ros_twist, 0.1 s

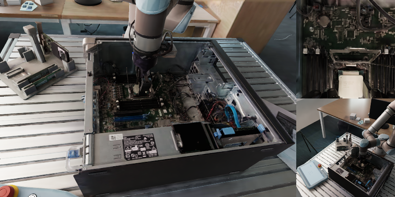R 335 -53 45, 0 1 -100, 100 0 0, 42. Camera 766 -171 493, -63 22 -75, 19 97 13

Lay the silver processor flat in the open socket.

twist: {linear: {x: -0.002, y: 0.000, z: -0.006}, angular: {x: 0.00, y: 0.00, z: 0.00}}
gripper: {position: 0.003}
